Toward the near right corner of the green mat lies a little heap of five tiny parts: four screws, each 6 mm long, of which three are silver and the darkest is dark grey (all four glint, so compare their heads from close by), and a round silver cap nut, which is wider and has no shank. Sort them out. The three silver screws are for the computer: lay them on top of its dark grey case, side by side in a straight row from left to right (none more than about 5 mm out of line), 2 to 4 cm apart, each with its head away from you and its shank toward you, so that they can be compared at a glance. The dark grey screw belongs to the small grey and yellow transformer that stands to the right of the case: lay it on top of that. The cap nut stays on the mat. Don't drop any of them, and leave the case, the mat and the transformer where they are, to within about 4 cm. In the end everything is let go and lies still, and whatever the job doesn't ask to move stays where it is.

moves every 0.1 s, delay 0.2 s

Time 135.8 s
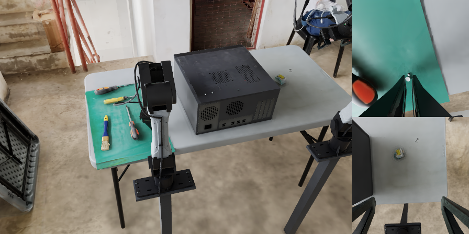C543 R650655513491590543598500521098 L476724464500600498600499492013

L499506502501493500500
L499505502501493500500
L500504502501494500500
L500502502501495500500
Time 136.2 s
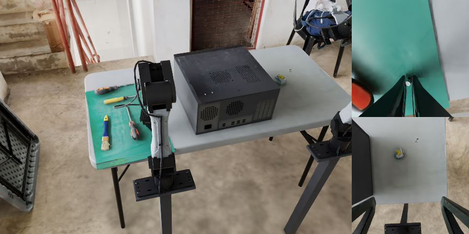C543 R650655513491590543598500521098 L476726464500600498600500498013

L500501501501496500500
hold
hold
hold
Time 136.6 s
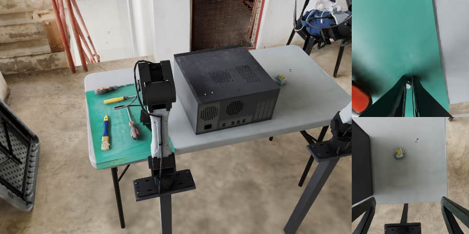C543 R650655513491590543598500521098 L476727464500600499600500500013

hold
hold
hold
hold
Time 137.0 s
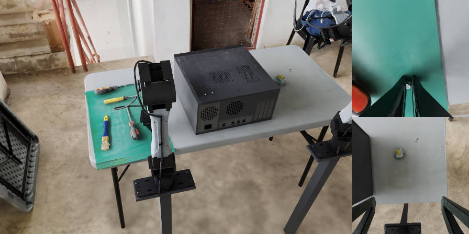C543 R650655513491590543598500521098 L476727464500600499600500502013

L501499500
L502499500
L502499500
L502499500
L502499500500501500495
L502499500500501500495
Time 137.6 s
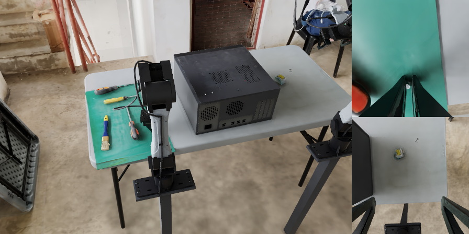C543 R650655513491590543598500521098 L476727464500600499600500503013

L501499500500501500495
L500499500500501500495
hold
hold
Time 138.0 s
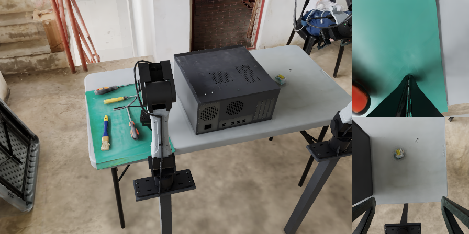C543 R650655513491590543598500521098 L476727464500600499600500503004

hold
L500495503500501500507
L500491506
L500481505
L499473506
L500469503
L500467501
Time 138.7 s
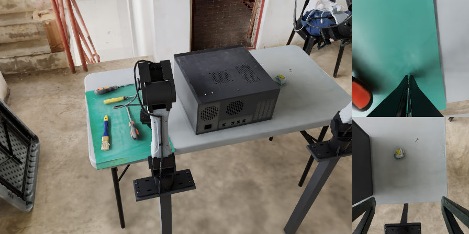C543 R650655513491590543598500521098 L476725465500600498600500503004

L501477499
L501486498
L501493498
L501494500
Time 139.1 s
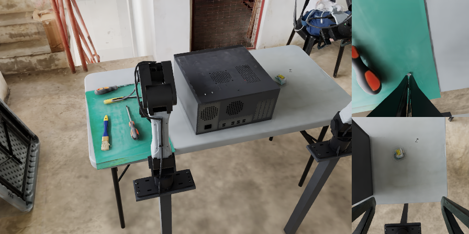C543 R650655513491590543598500521098 L475718466500600499600500503004

L500494502
L500494503
L500495503
L500496503
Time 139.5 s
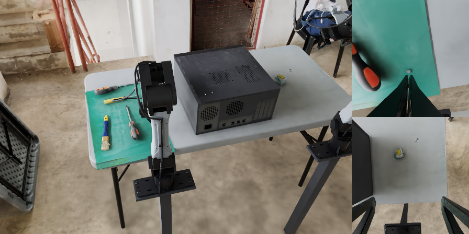C543 R650655513491590543598500521098 L476717465501600497600500503004

L500498502
hold
hold
hold
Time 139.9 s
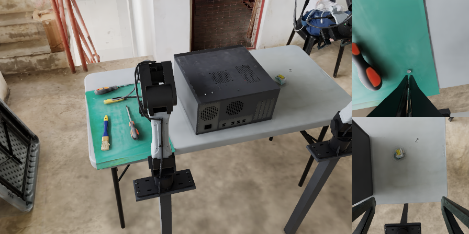C543 R650655513491590543598500521098 L475716465500600498600500503004

L503491501
L505482501500499500500
L508467502
L510458500500497500500
L517450498499495500500
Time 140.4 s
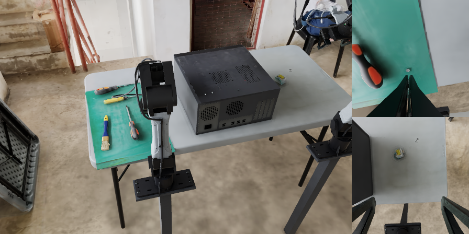C543 R650655513491590543598500521098 L476713467500600500600500501004

L522446496497494500500
L530447496495494499500
L535450495494493499500
L537465494493492499500
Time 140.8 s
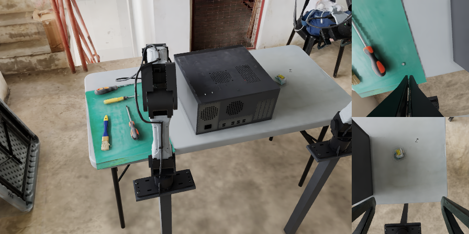C543 R650655513491590543598500521098 L483695471500600505600500500004

L537479494491491499500
L534490496490491500500
L535495501492491500500
L538498504495491500500
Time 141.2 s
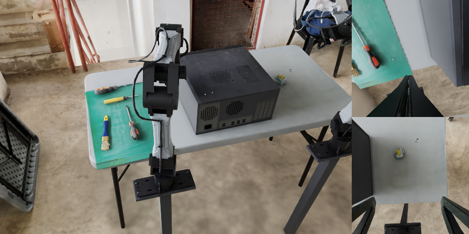C543 R650655513491590543598500521098 L496679472501600507600499501004

L539500506497491499500
L540504508498491499500
L540506511498491499500
L541508512498491499500
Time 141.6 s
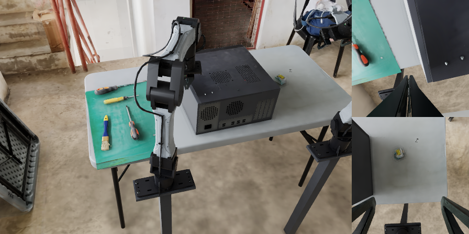C543 R650655513491590543598500521098 L509676473502600505600498503004

L541509513499491499500
L542510512499492498500
L539510512500492498500
L527510511500493499500
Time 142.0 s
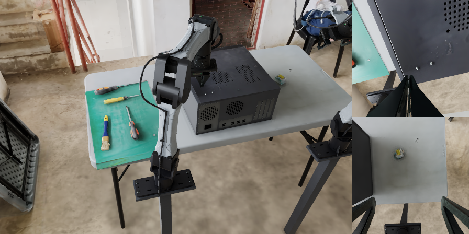C543 R650655513491590543598500521098 L523675476503600507600496505004

L523512511499493500500
L521514512498493500500
L522515512497494500500
L517516509497495501500
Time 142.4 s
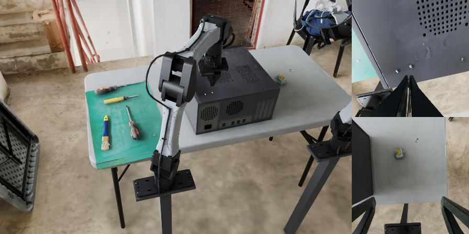C543 R650655513491590543598500521098 L532675478505600508600494508004

L512518507496495502500
L508518505496496502500
L506519505495496503500
L505519504495496503500
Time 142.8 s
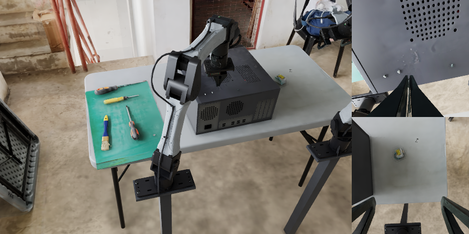C543 R650655513491590543598500521098 L537677479505600507599494510004

L504519504495497503500
L502520503495497503500
L502517503496497503500
L501517502495497503500
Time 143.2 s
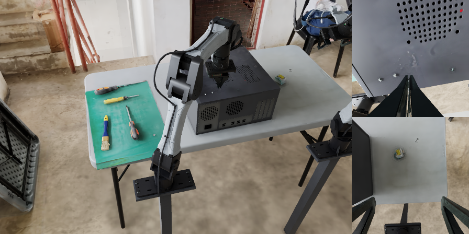C543 R650655513491590543598500521098 L539680480504600505599496511004

L501517502495497503500
L501516502495497503500
L501514502496497503500
L501512502496497502500
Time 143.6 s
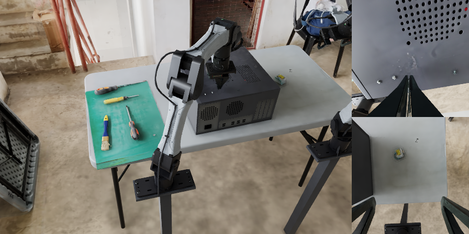C543 R650655513491590543598500521098 L539681480502600504599497511004

L500512501496498502500
L500512501497498502500
L500511501497498502500
L500507500498498501500
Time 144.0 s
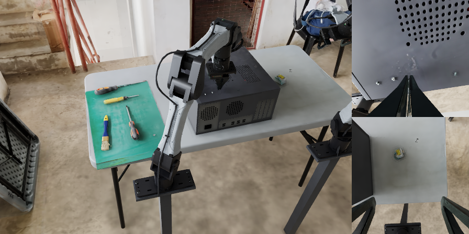C543 R650655513491590543598500521098 L539682480502600503599498512004

L499505500
L499502500
hold
hold
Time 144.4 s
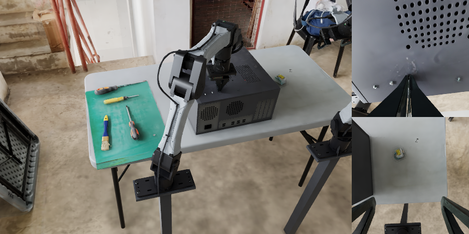C543 R650655513491590543598500521098 L539684480501600501599499513004

hold
hold
hold
hold
hold
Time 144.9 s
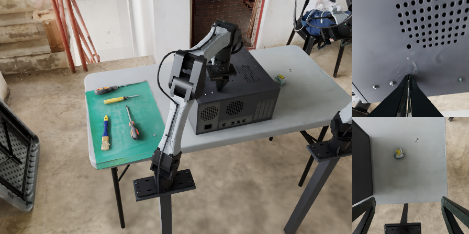C543 R650655513491590543598500521098 L539685480500600500599500514004

L501500500500500500514
L501500500500500500509
hold
hold
hold
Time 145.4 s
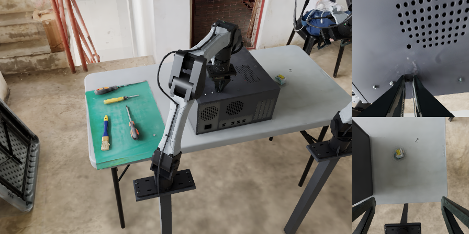C543 R650655513491590543598500521098 L539685480500600500599500514014

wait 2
L501497501502500499500
L501495502503500498500
L501490503504500498500
L501485502505500497500
L501485501504500497500
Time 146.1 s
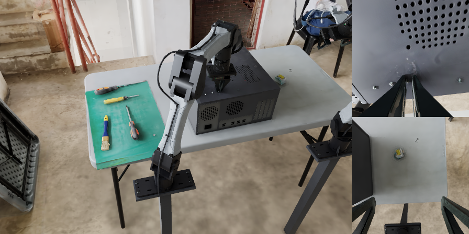C543 R650655513491590543598500521098 L539685481501600501599499514013

L501485502504500497500
L501486501504500497500
L500487500504501498500
L500488500503501498500
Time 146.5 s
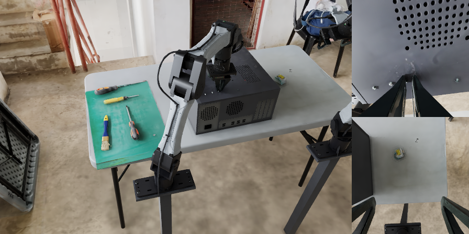C543 R650655513491590543598500521098 L540684481501600502599499514013

L499488500503500498500
L499489500503500498500
L499490498
L499492498
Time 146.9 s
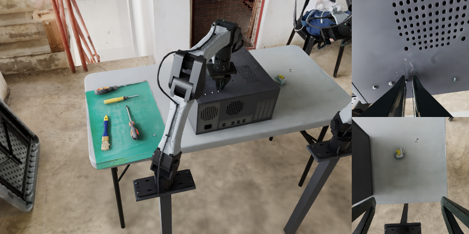C543 R650655513491590543598500521098 L540683481502600503599498514013

L499496499
hold
hold
hold
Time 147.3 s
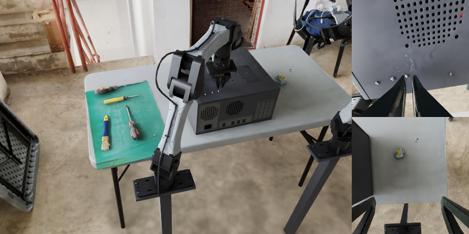C543 R650655513491590543598500521098 L540681481503600505599496514013

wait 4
R491502497499499501460 L494495497501500500500
R482503494499499503460 L487488494503500499500
R469506489497497504460 L476482488504501498500
R462507485496497505460 L466477485505501498500
